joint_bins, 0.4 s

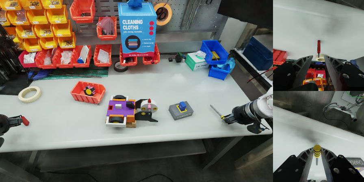R joints 62 -54 -115 -90 -61 -16 -32, 446 -457 38, 35 10 -93, -26 97 0, 18. L joints 85 14 -72 -95 71 -31 -7, 520 506 93, 68 8 -73, -10 99 1, 31. Camera 96 17 658, 68 -8 -73, -12 -99 0

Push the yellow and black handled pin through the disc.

166 103 129 77 162 113 156 0 128 128 128 128 128 128 128 96
